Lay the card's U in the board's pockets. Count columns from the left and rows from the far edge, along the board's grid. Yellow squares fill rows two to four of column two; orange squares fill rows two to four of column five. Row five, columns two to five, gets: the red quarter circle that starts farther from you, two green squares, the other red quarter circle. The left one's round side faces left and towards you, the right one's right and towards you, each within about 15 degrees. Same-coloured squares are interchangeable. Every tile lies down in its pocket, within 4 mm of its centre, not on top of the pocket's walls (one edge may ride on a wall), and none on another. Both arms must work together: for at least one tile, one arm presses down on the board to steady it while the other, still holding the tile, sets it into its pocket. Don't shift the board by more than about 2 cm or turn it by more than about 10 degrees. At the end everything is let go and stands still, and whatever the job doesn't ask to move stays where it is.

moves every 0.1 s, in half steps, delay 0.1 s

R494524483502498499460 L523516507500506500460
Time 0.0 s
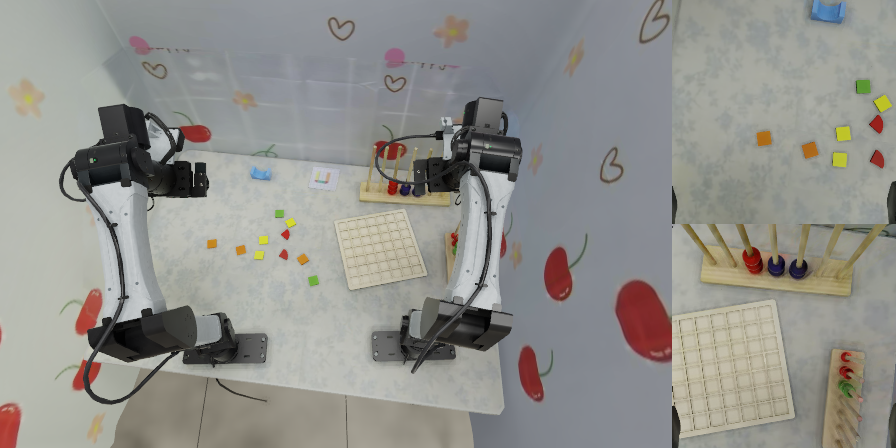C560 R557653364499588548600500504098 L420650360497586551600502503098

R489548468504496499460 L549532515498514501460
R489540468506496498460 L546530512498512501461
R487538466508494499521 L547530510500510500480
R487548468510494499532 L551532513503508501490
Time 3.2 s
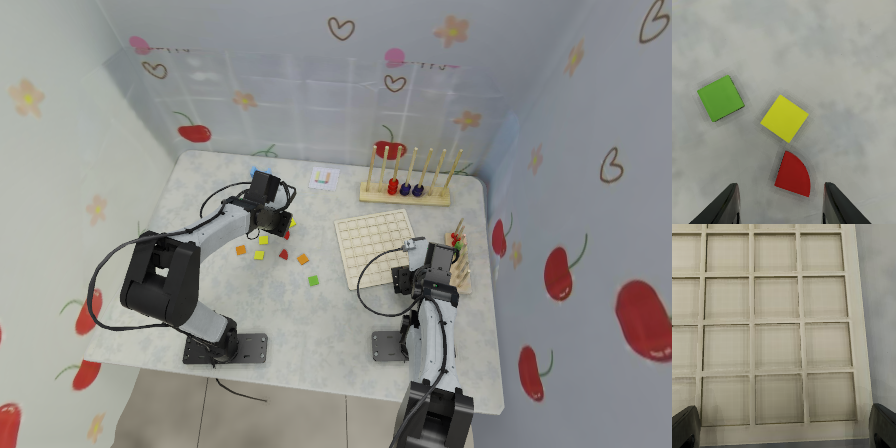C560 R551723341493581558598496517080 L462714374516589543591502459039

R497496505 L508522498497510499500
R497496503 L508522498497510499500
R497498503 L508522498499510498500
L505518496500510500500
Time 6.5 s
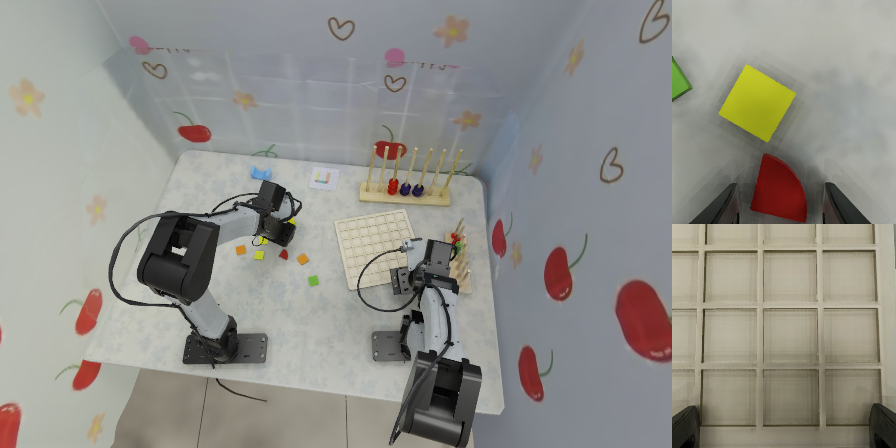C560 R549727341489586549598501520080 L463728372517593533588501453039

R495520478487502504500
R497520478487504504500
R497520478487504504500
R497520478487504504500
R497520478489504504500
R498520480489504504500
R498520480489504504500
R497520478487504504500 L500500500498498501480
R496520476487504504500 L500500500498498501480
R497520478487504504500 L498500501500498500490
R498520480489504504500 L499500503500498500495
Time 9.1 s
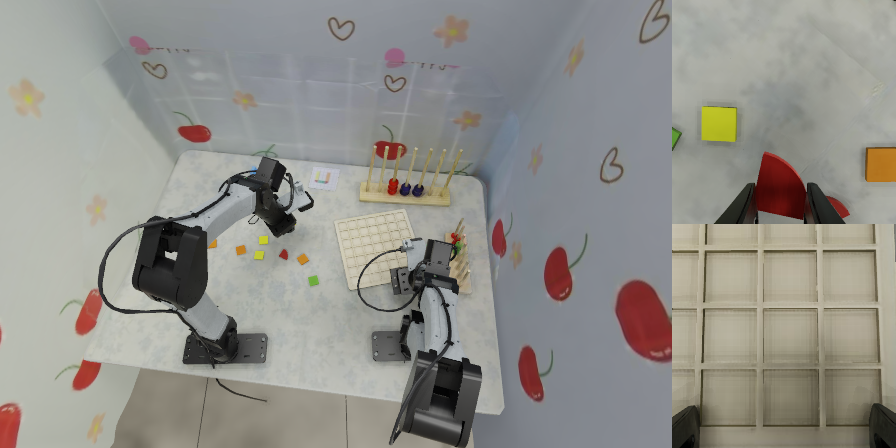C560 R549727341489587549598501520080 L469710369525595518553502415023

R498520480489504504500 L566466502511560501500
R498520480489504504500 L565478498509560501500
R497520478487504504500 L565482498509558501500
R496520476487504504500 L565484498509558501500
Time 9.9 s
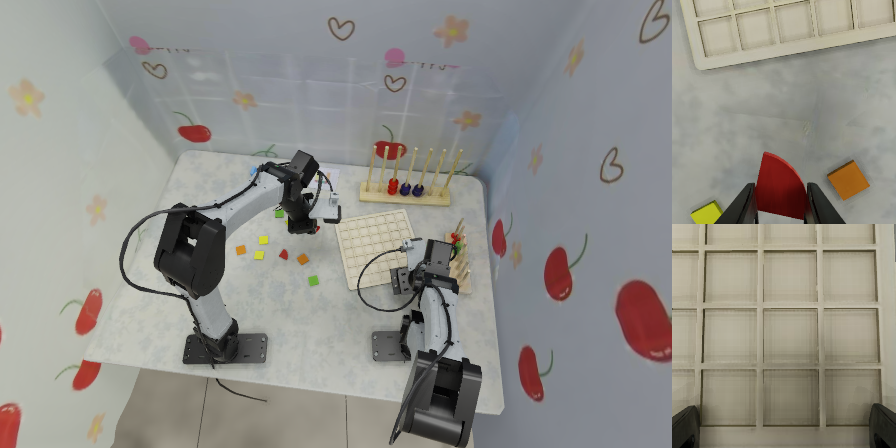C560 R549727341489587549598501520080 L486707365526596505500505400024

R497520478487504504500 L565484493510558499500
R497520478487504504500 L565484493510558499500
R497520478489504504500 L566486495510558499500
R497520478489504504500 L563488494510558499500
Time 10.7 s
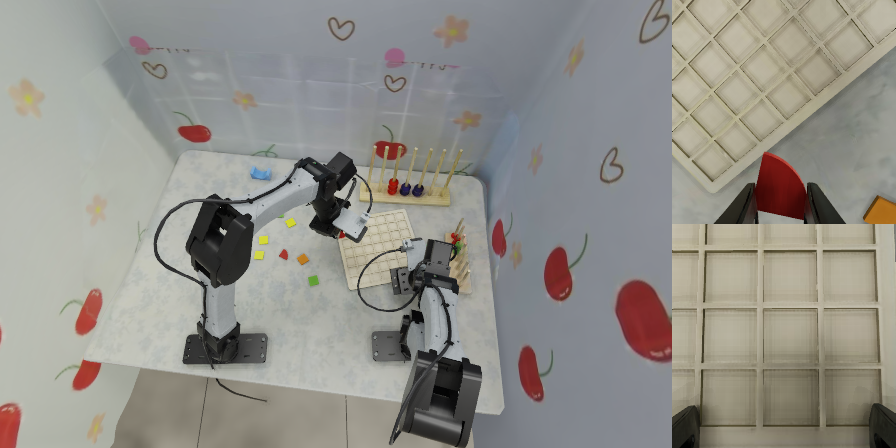C560 R549727341489587549598501520080 L503707361523597495448508415024

R497520478487504504500 L558492496512556498500
R498520480489504504500 L542492499510544497500
R498520480489504504500 L536492501510538497500
R497520478487504504500 L534492501510534497500
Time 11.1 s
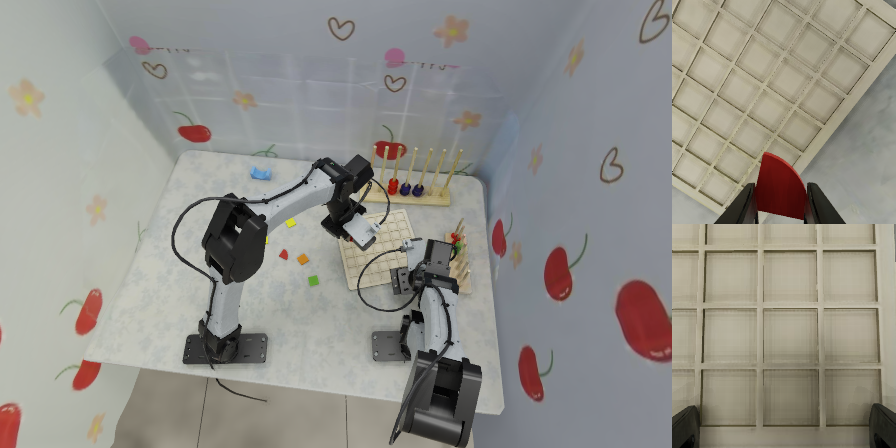C560 R549727341489587549598501520080 L510707359521597493429510430024

R496520476487502504500 L536492501510532497500
R497520478487502504500 L534494500508530498500
R496520480489502504500 L524492503508522498500
R496520480489502504500 L525494505508524498500
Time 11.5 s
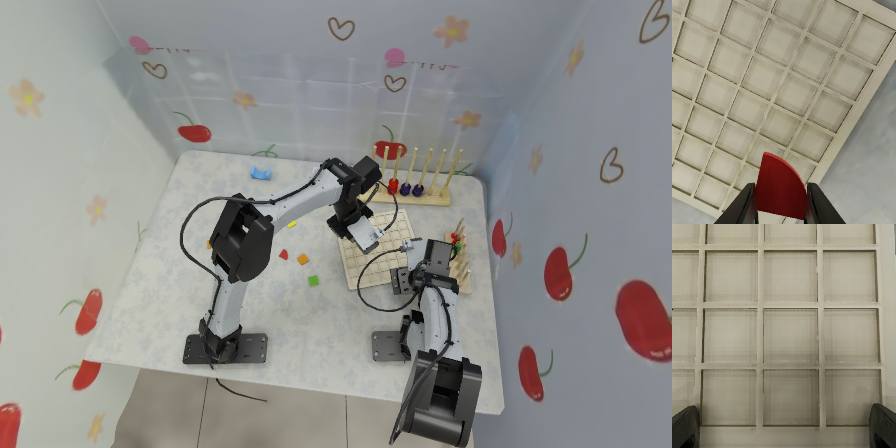C560 R549727341489587549598501520080 L514707358520598492420512441024

R495520478487504504500 L524494503508528498500
R496520476487504504500 L528496501508532498500
R497520478487504504500 L525496500508530498500
R498520480489504504500 L522494503508522498500
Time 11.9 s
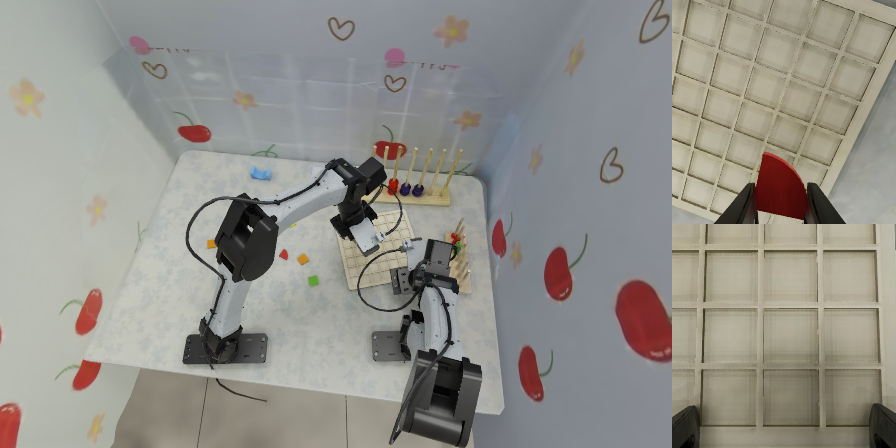C560 R549727341489587549598501520080 L516707358519598491414512450024

R498520480489504504500 L516494505506516498500
R497520478487504504500 L513492506503510497500
R496520476487504504500 L513494506503508497500
R497520478489504504500 L512494504503506497500
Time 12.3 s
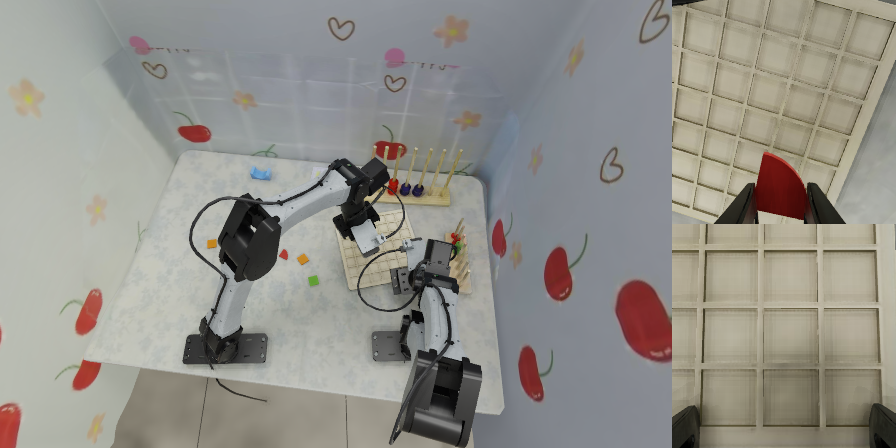C560 R549727341489587549598501520080 L517707358518598491411513455024

R498520480489504504500 L512492504503504497500
R498520480489504504500 L509494503
R497520478487504504500 L507496502
R496520476487504504500
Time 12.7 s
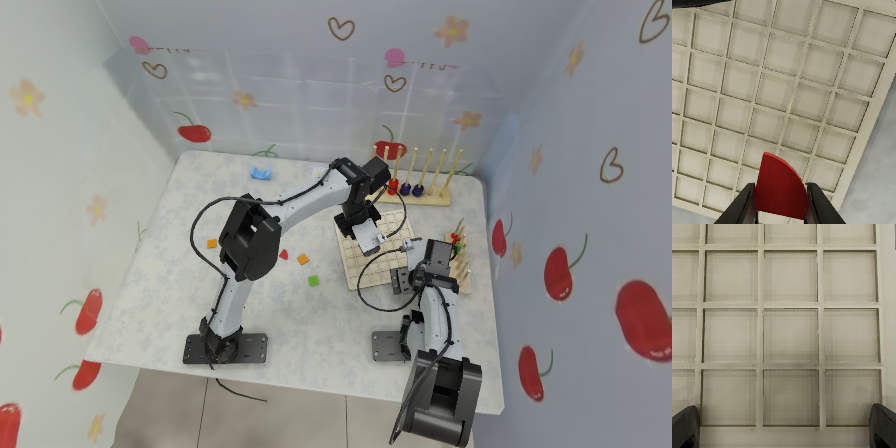C560 R549727341489587549598501520080 L518707358519598492411514457024

R497520478487504504500
R498520480489504504500
R498520480489504504500
R497520478489504504500
R496520476487504504500
R497520478487504504500 L501528489494502506500
R498520480489504504500 L502552480489504512500
R498520480489504504500 L501560479488504514500
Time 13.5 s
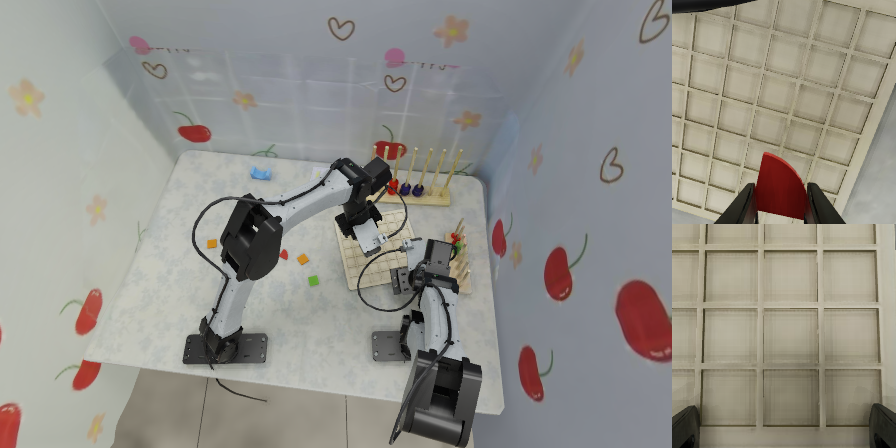C560 R549727341489587549598501520080 L519708358518598491410513458024

R497520478489504504500 L496556482489502512500
R496520476487504504500 L493544492490500509500
R497520478487504504500 L492538494492498509500
R498520480489504504500 L492536496494498508500
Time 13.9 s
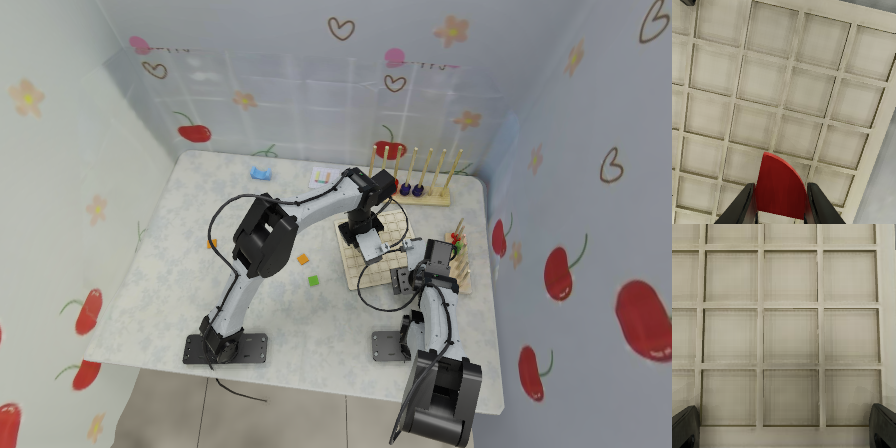C560 R549727341489587549598501520080 L519717355511598485409504459024

R498520480489504504500 L492528496494498506500
R497520478487504504500 L492522496496498506500
R496520476487504504500 L492522496496498506500
R497520478489504504500 L493520498496498506500
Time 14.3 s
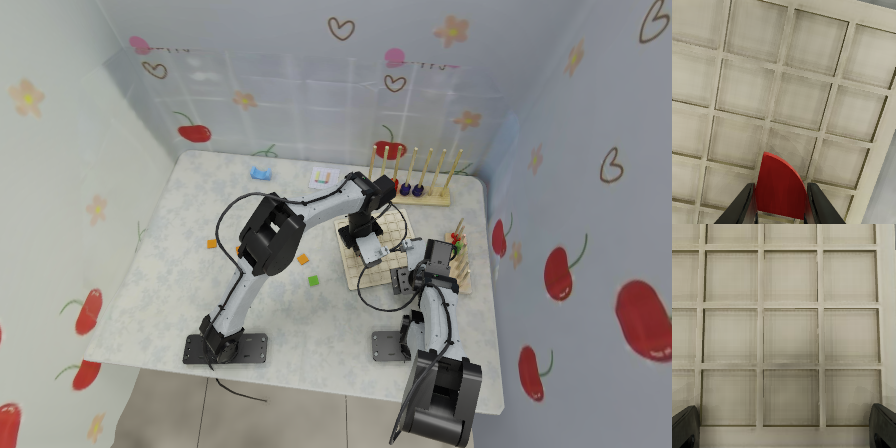C560 R549727341489587549598501520080 L518722354508598482409499459024

R498520480489504504500 L495516497
R497520478489504504500 L495516497
R497520478487504504500 L495516497497498503500
R497520478489504504500 L493514498
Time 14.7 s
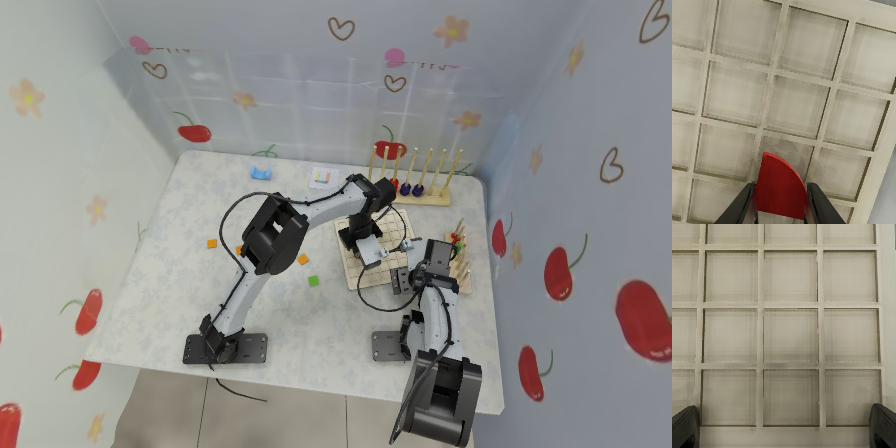C560 R549727341489587549598501520080 L518724354506598480409497459024

R497520478489504504500 L495512497
R497520478489504504500 L496506499
R497520478489504504500 L496504499
R497520478489504504500 L496504499
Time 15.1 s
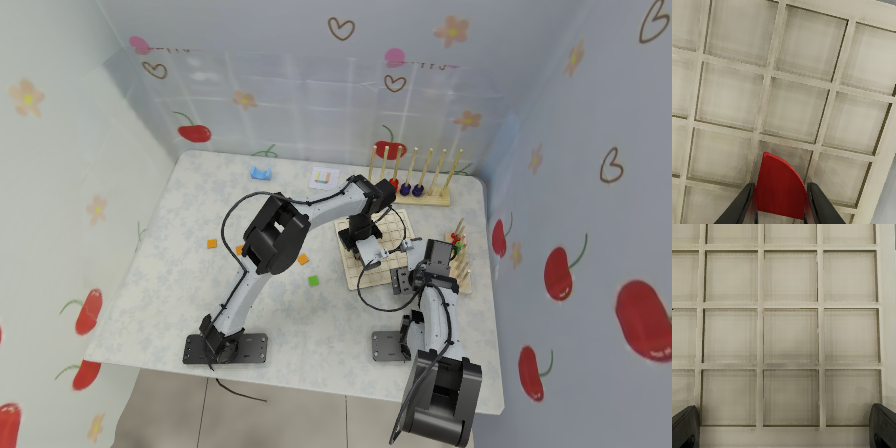C560 R549727341489587549598501520080 L517725354505598480409496459024

R497520478489504504500 L496504499
R497520478489504504500 L496504499
R498520480489504504500 L496504499
R497520478489504504500 L496504499
R497520478487504504500 L497504497
R497520478487504504500 L497504497
R497520478489504504500 L497504497
R498520480489504504500 L497504497
R498520480489504504500 L497504497
R497520478487504504500 L497504497
R496520476487504504500
R497520478487504504500
R498520480489504504500
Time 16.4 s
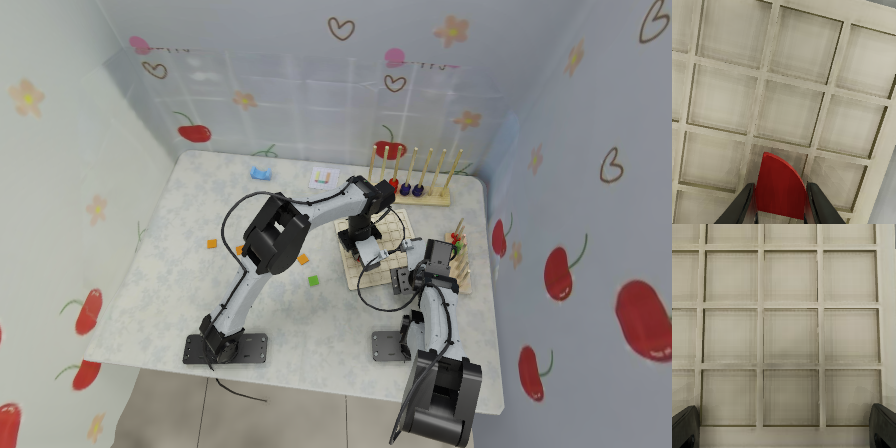C560 R549727341489587549598501520080 L517726353504598479409495459024

R498520480489504504500
R497520478489504504500 L501500502
R496520476487504504500 L502502506502500499500
R497520478487504504500 L504502505
R498520480489504504500 L501500504
R498520480489504504500
R497520478487504504500
R496520476487504504500
R497520478489504504500
R498520480489504504500
R498520480489504504500
R497520478487504504500
R496520476487504504500
R497520478489504504500
R498520480489504504500
R497520478489504504500
R497520478487504504500
R497520478489504504500 L507500502501500497500
R498520480489504504500 L513500502503500497500
R497520478489504504500 L511500501
R497520478487504504500 L508500499
R497520478487504504500 L510500499
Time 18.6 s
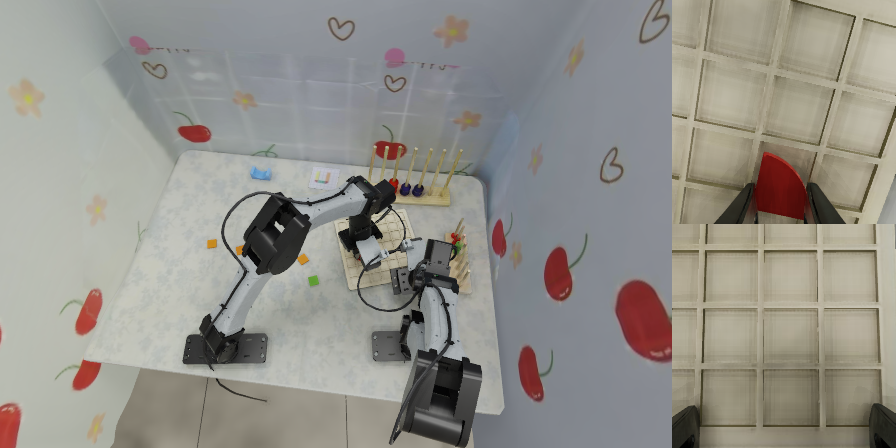C560 R549727341489587549598501520080 L518726354505598480409497458024

R497520478489504504500 L511498496
R497520478489504504500 L511500494
R497520478489504504500 L511500494
R497520478489504504500 L511498494
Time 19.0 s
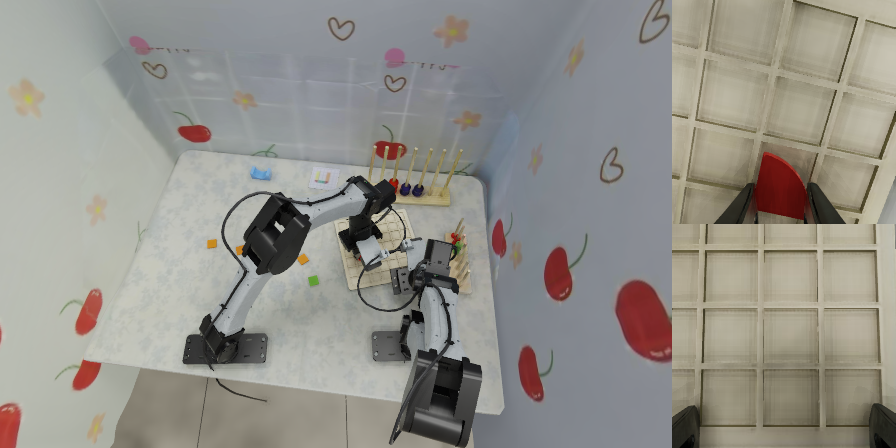C560 R549727341489587549598501520080 L518726354505598480410496458024

R498520480489504504500 L509498495
R498520480489504504500 L509500495
R497520478487504504500 L507498496
R496520476487504504500 L504498499
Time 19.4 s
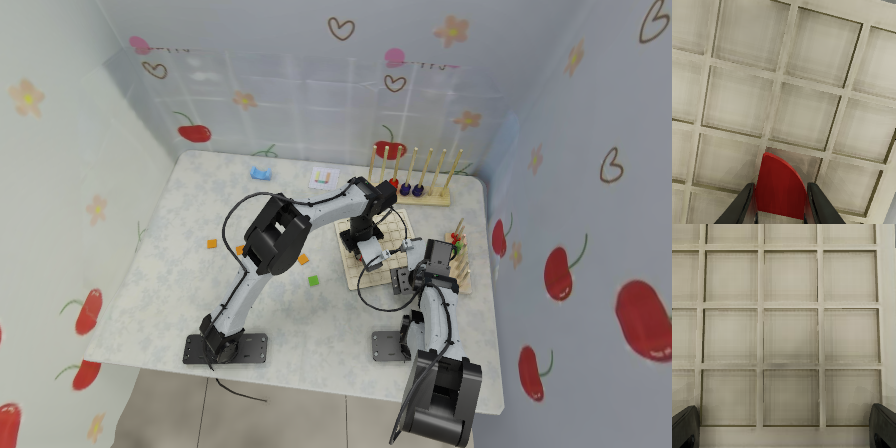C560 R549727341489587549598501520080 L518726354506598481409497458024

R497520478489504504500 L504500499
R498520480489504504500 L504498499
R498520480489504504500 L504498499
R497520478487504504500 L504498499
R496520476487504504500 L504498499
R497520478487504504500 L504498499
R498520480489504504500 L504498499
R498520480489504504500 L504498499
R497520478489504504500 L504498499
R496520476487504504500 L504498494
R497520478487504504500 L506498492
R498520480489504504500 L506498492
R498520480489504504500 L504498492
R497520478487504504500 L504498492
R496520476487504504500 L504498492
R497520478489504504500 L504498492
R498520480489504504500 L504498492
R498520480489504504500 L504498492
R497520478487504504500 L504498492
R496520476487504504500 L504498492
R497520478489504504500 L504498492
R498520480489504504500 L504498492
R497520478489504504500 L504498492
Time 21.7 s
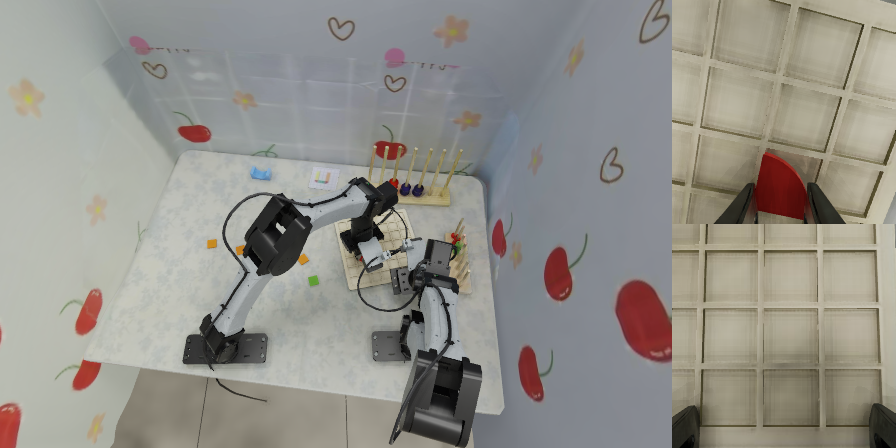C560 R549727341489587549598501520080 L519726353505598482409496458024

R497520478487504504500 L504498492
R497520478489504504500 L505500490496500499500
R497520478489504504500 L504498486
R497520478489504504500 L504498488
R497520478489504504500 L505500490
R497520478489504504500 L503500495
R497520478489504504500 L503498495
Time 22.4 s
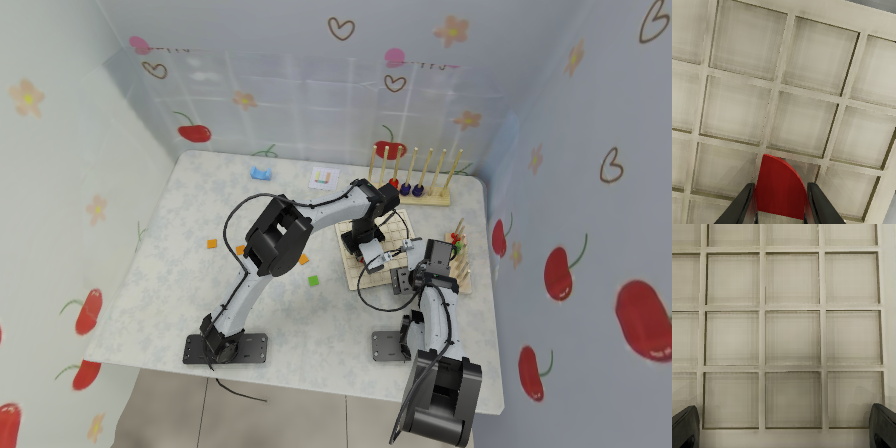C560 R549727341489587549598501520080 L519726352504598481409496458024

R498518480489504504500 L503498495
R498518480489504504500 L503500495
R496518480489502504500 L501500496
R496518480489502504500 L501500496
R496518480489502504500 L501500496
R496518480489502504500 L501500496
R496518480489502504500 L501500496
R496518480489502504500 L501498496
R496518480489502504500 L501500496
R496518480489502504500 L501500496497500499514
R496518480489502504500 L501500496497500499510
R496518480489502504500 L498500501501500502505
R496518480489502504500 L483504520509498508500
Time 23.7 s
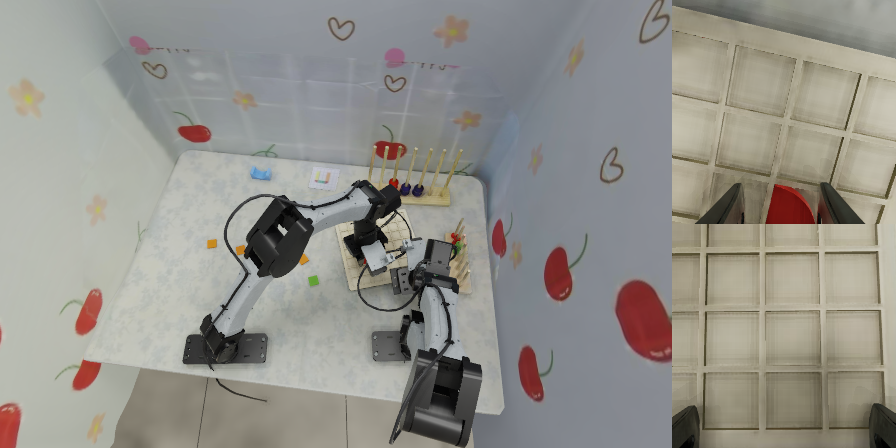C560 R549727341489587549598501520080 L522726349509597476409498459035

R496518480489502504500 L476506529512498511500
R496518480489502504500 L477506526512498511500
R496518480489502504500 L480504523512498511500
R496518480489502504500 L489482523514498504500
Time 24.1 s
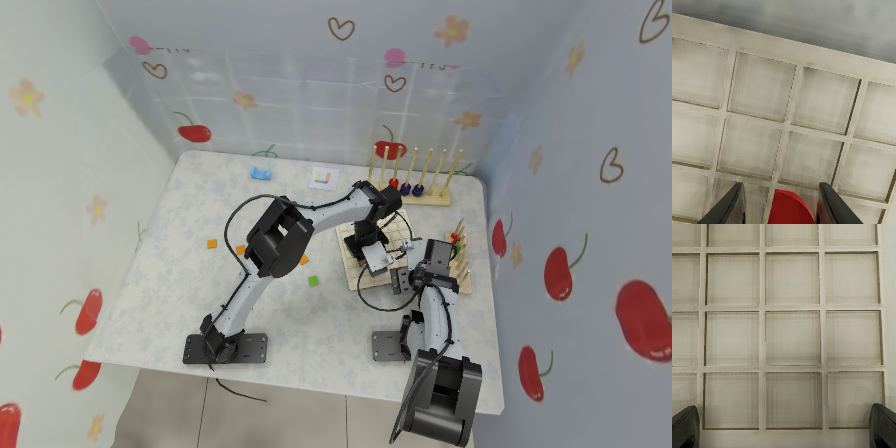C560 R549727341489587549598501520080 L522726349508597477409497459034

R496518480489502504500 L497458522513498496500
R496518480490502503500 L483434520510486492500
R496518480489502504500 L471412520508474491500
R496518480489502504500 L448412521507468489505
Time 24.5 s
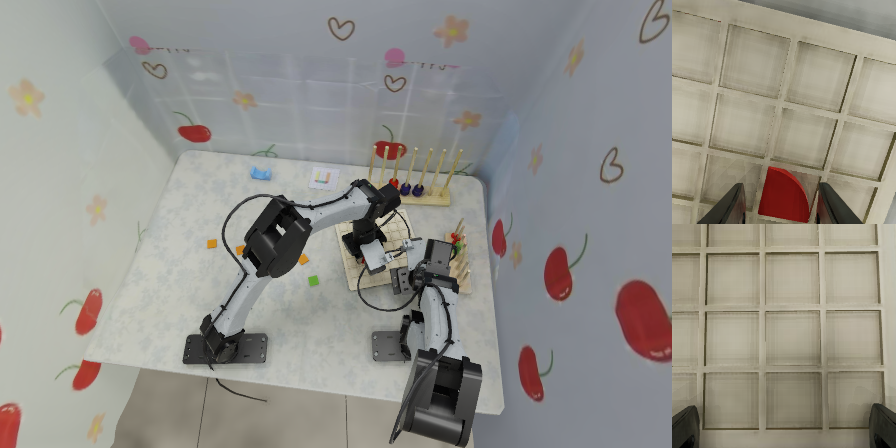C560 R549727341489587549598501520080 L519724351507598480410498456034

R496518480489502504500 L430430517506468492505
R496518480489502504500 L424450512502472493500
R496518480489502504500 L426466512502472493500
R496518480489502504500 L425472510501474491500
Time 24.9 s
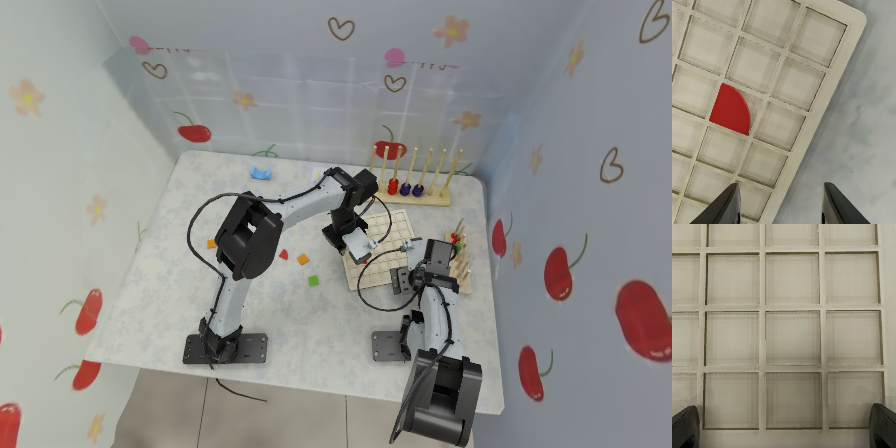C560 R549727341489587549598501520080 L507716354511598483419499442038

R496518480489502504500 L425474510501474491500
R496518480490502503500 L425474510501474491500
R496518480490502503500 L425476510501474489500
R496518480489502504500 L429478509501476489500
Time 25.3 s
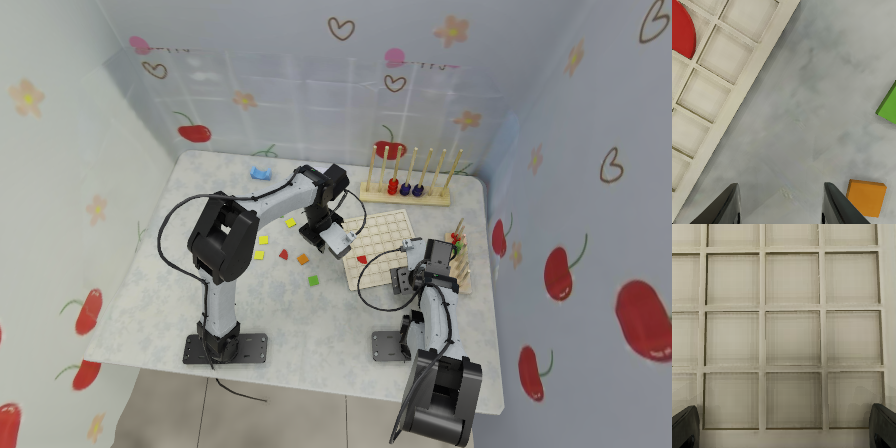C560 R549727341489587549598501520080 L493715356514598485429500430038

R496518480489502504500 L427478509503476489500
R496518480490502503500 L427480509503476489500
R496518480490502503500 L427480509503478491500
R496518480489502504500 L430480510505480490500
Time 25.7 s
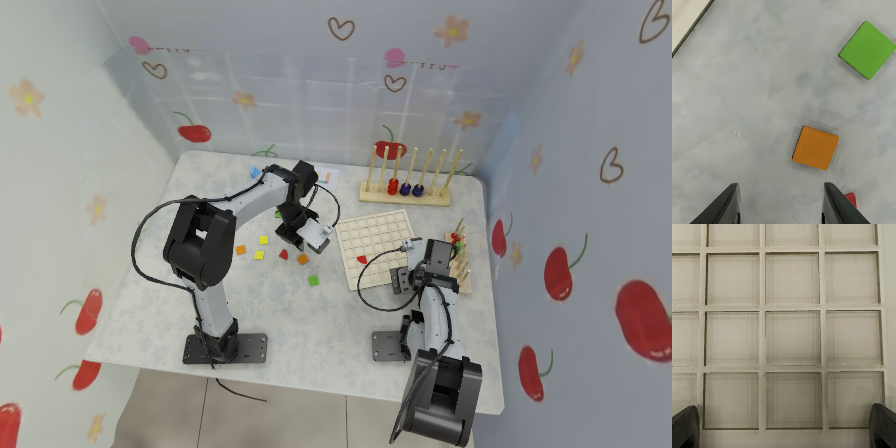C560 R549727341489587549598501520080 L478714358518597486441500419038

R496518480489502504500 L428482511505480490500
R496518480489502504500 L428482511505482490500
R496518480489502504500 L428482511505482490500
R496518480489502504500 L428484511507482489500
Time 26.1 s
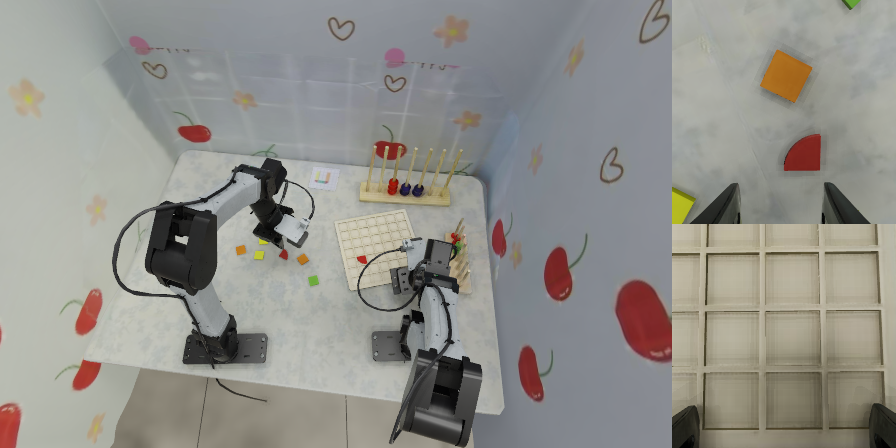C560 R549727341489587549598501520080 L464714360522597489454500411038

R496518480490502503500 L430484510508482491500
R496518480490502503500 L428484511508482491500
R496518480489502504500 L428484513508482491500
R496518480489502504500 L428484511508484491500
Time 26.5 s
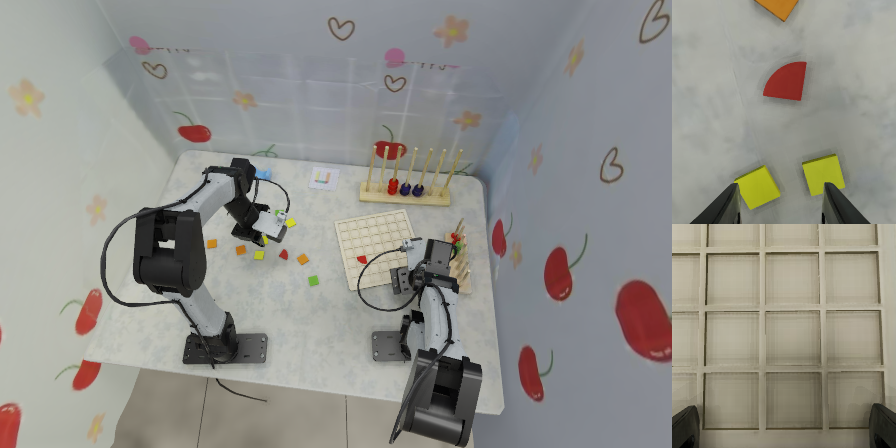C560 R549727341489587549598501520080 L450714362525597493468502405038

R496518480490502503500 L428484511508484491500
R496518480490502503500 L428484511508484493500
R496518480489502504500 L428486511508484493500
R496518480489502504500 L428486513508482493500
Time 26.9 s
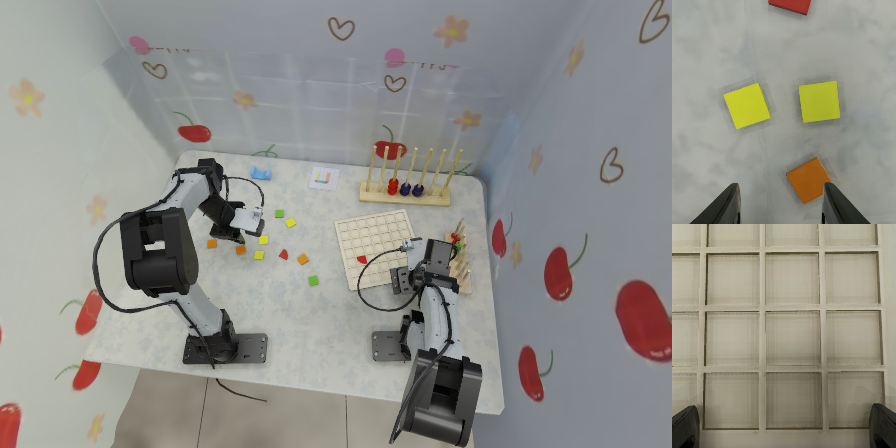C560 R549727341489587549598501520080 L436714364527596499482504402038

R496518480490502503500 L425486516506482494500
R496518480490502503500 L427486520506482494500
R496518480489502504500 L428496526508482493500
R496518480489502504500 L435504526508484493500
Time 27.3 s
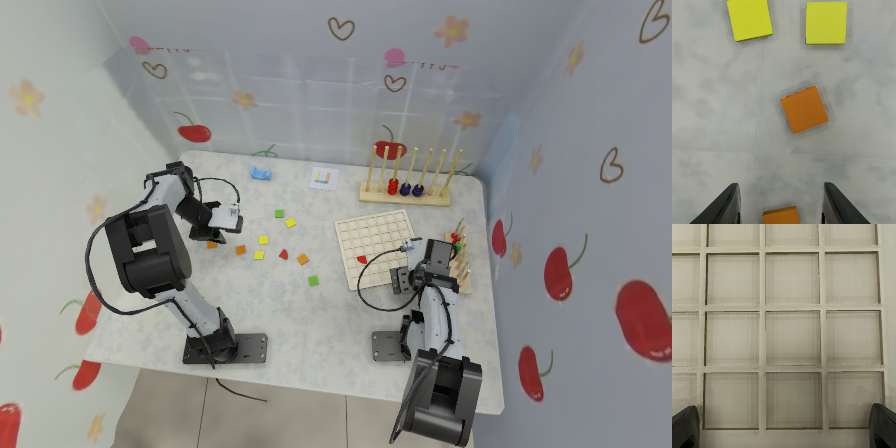C560 R549727341489587549598501520080 L422714364529596503496505400038

R496518480489502504500 L444508523509488495500
R496518480490502503500 L454504526509490495500
R496518480489502504500 L468496525510496497500
R496518480489502504500 L479500526510494497500
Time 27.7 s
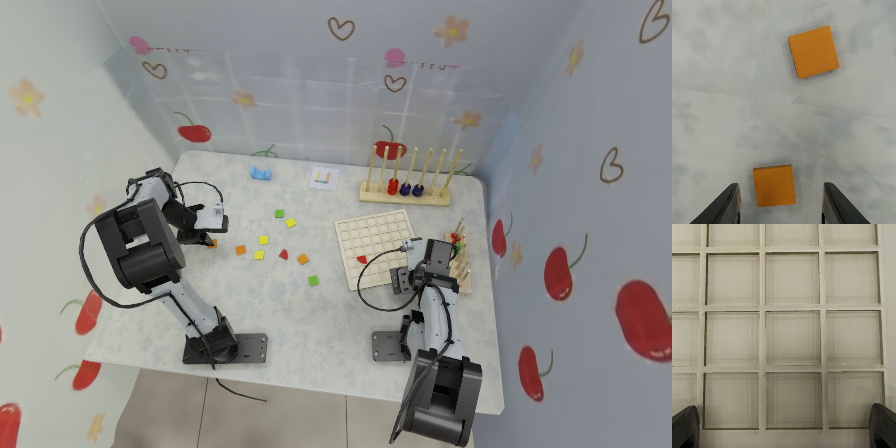C560 R549727341489587549598501520080 L413717364531595505506503400038

R496518480490502503500 L485504524510494499500
R496518480490502503500 L486508521508492498500
R496518480489502504500 L490512514505490496500
R496518480489502504500 L494514508503490495500
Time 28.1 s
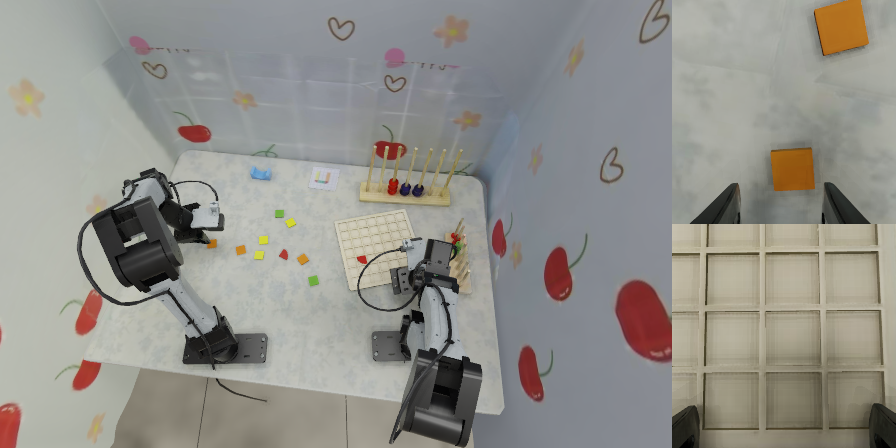C560 R549727341489587549598501520080 L410718367529595510509507401038

R496518480490502503500 L497516503500490494500
R496518480489502504500 L498518501499490492500
R496518480489502504500 L498518501500490494500
R496518480489502504500 L502512499500494494500
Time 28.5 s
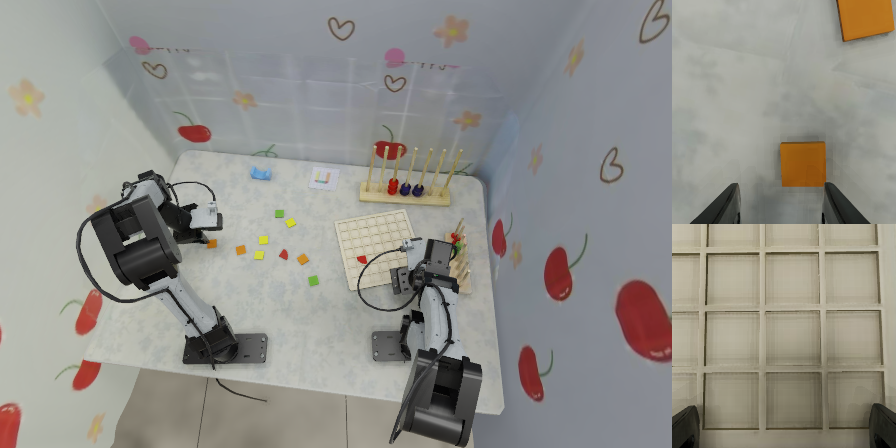C560 R549727341489587549598501520080 L408721368529595512514508401038

R496518480490502503500 L506506498500496494500
R496518480490502503500 L506504500500498494500
R496518480489502504500 L506502500
R496518480489502504500 L506502500
R496518480489502504500 L504502501
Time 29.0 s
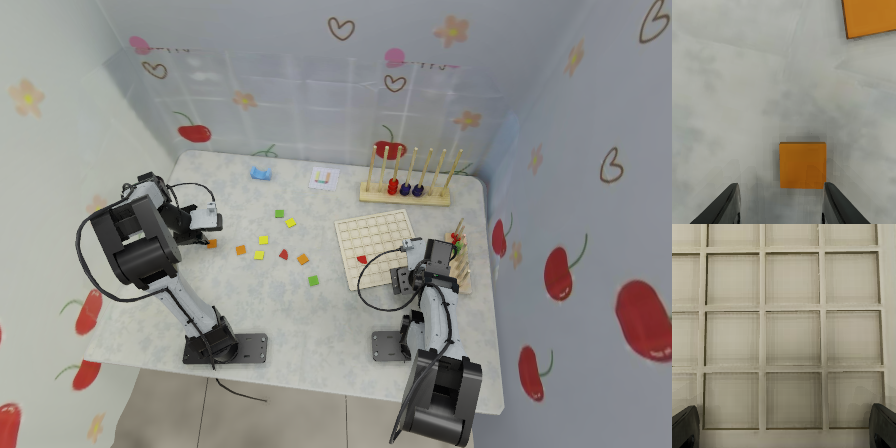C560 R549727341489587549598501520080 L408721367530595512515508402038

R496518480490502503500 L504502501
R496518480490502503500
R496518480489502504500
R496518480489502504500
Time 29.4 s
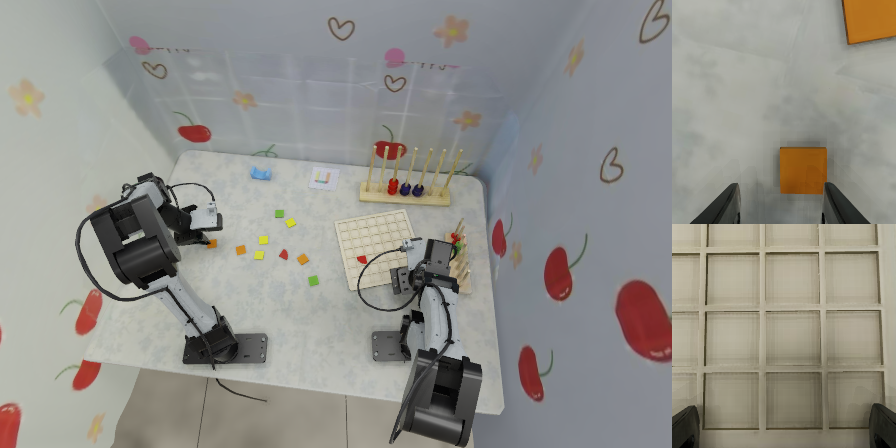C560 R549727341489587549598501520080 L408722368531594513516508402038

R496518480489502504500
R496518480490502503500
R496518480490502503500
R496518480489502504500 L498510494497500499500
R498518480489504504500 L495516491495498497500
R496518480490502503500 L494520489493498498500
R496518480490502503500 L496514493
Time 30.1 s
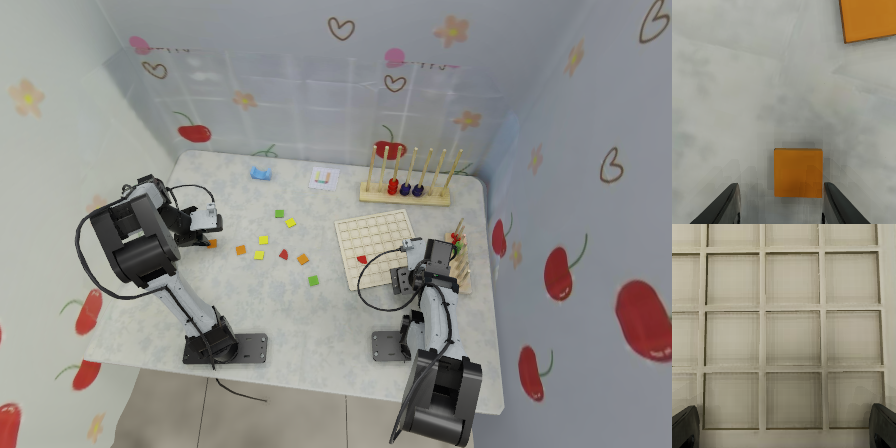C560 R549727341489587549598501520080 L408723367533594511517506402038

R496518480489502504500 L500512494496502499500
R496518480489502504500 L501512496496502499500
R496518480489502504500 L501516496495502497500
R496518480490502503500 L499516496495502497500
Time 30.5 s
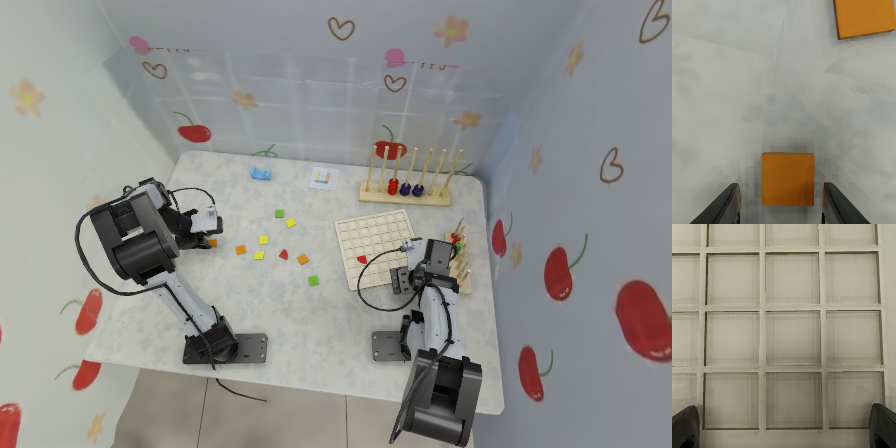C560 R549727341489587549598501520080 L408726366534594509518503402038

R496518480490502503500 L499512498
R496518480489502504500 L497504503
R496518480489502504500 L497498503
R496518480490502503500 L497498503
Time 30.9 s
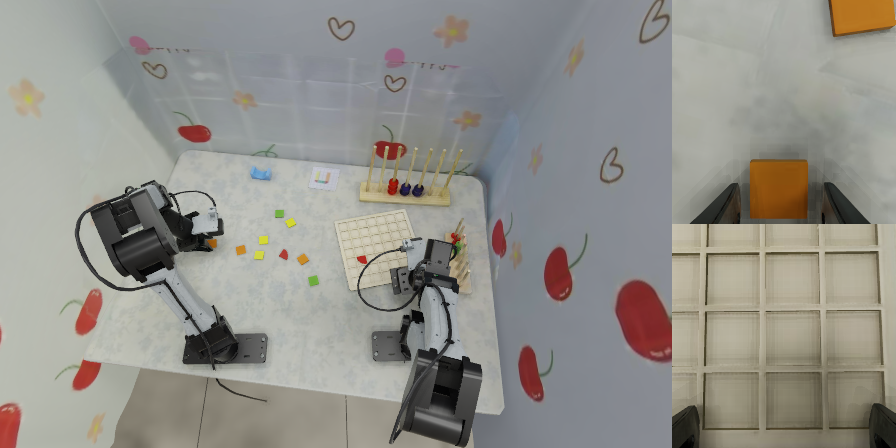C560 R549727341489587549598501520080 L409728365535593506518500402038

R496518480490502503500 L497498503
R496518480489502504500 L497498503
R496518480489502504500 L497498503
R496518480490502503500 L497498503
R496518480490502503500 L497498503
R496518480489502504500 L497498503
R496518480489502504500 L499498503
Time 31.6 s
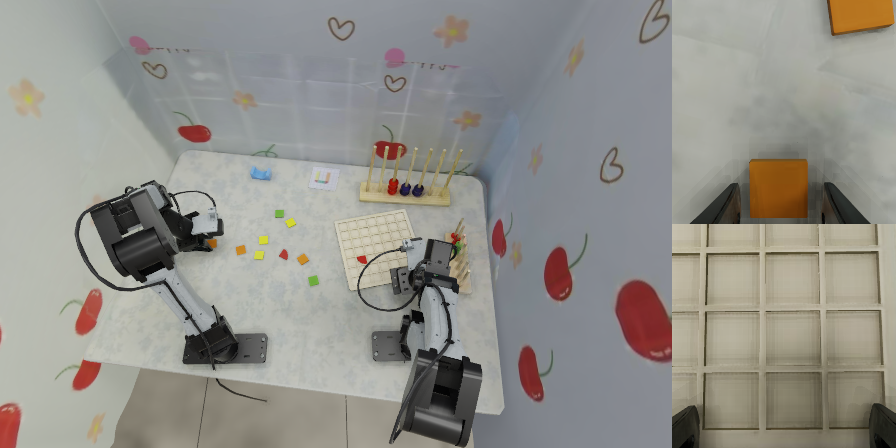C560 R549727341489587549598501520080 L409728365535593506517500401038

R496518480490502503500 L499498503
R496518480490502503500
R496518480489504504500
R496518480489504504500 L499498503501500502480
R498518480490504503500 L499498503501500502480
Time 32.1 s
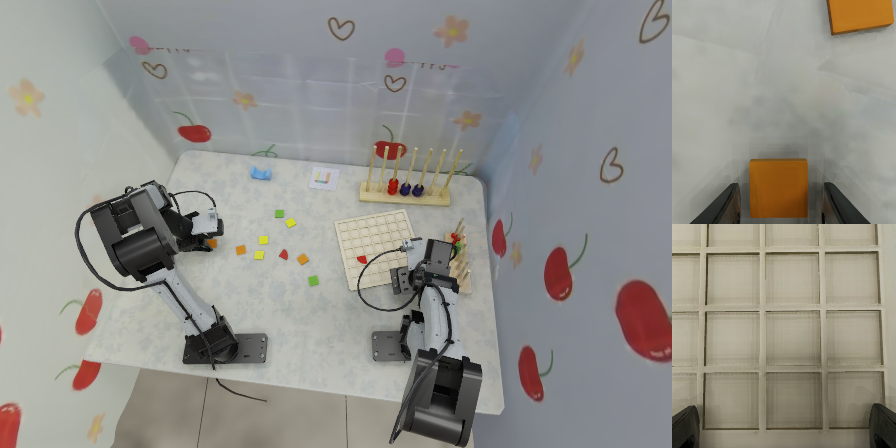C560 R549727341489587549598501520080 L409728365535593506517500401033

R498518480490504503500 L499498503501500502490
R498518480489504504500 L499498503501500502495
R498518480489504504500 L499498503501500502495
R496518480490502503500 L499498503500500500495
R496518480490502503500 L494476508508500506505
R496518480489502504500 L490454516516500510500
R496518480489502504500 L506428517516500510500
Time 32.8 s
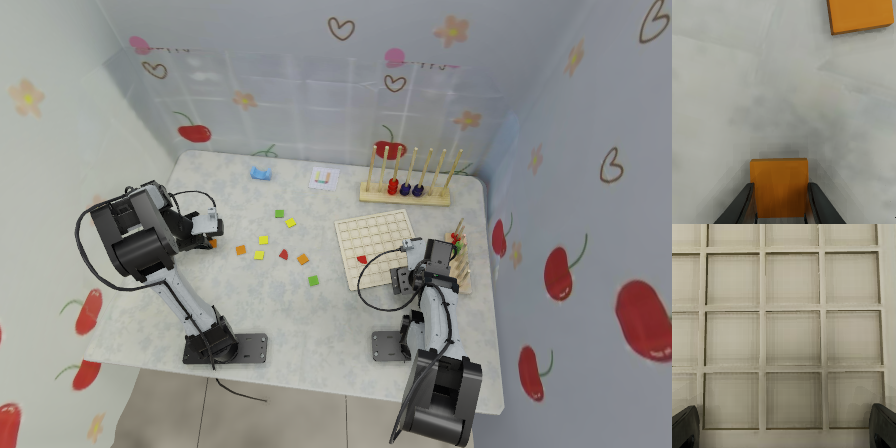C560 R549727341489587549598501520080 L408727365535593507517501401024

R496518480490502503500 L522412516511498509500
R496518480490502503500 L549424514506498506500
R496518480489502504500 L569442517506498506500
R496518480489502504500 L578456512503496503500
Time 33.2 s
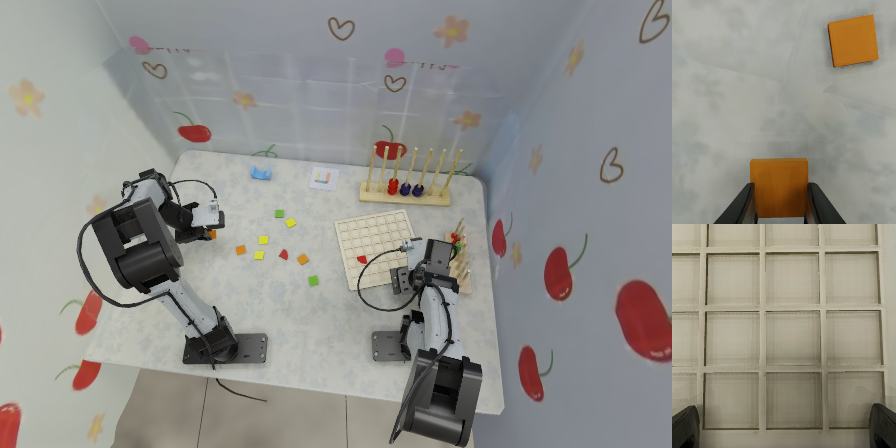C560 R549727341489587549598501520080 L413716368531594513515508401024

R496518480490502503500 L582472505499492503500
R496518480490502503500 L586488499496490501500
R496518480489502504500 L588498492494490502500
R496518480489504504500 L588500492496490501500
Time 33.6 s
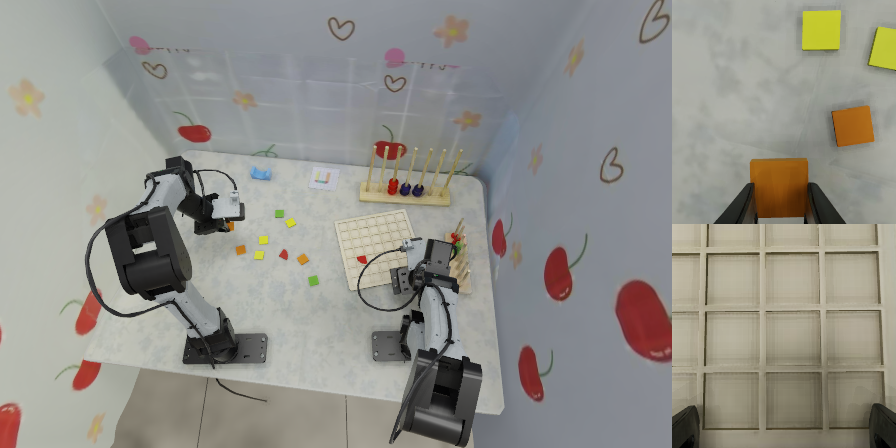C560 R549727341489587549598501520080 L427712370530595514513510401024

R496518480490502503500 L586500493496490501500
R498518480489504504500 L585500495496488501500
R498518480489504504500 L585500495496488501500
R496518480490504503500 L584500493495488504500
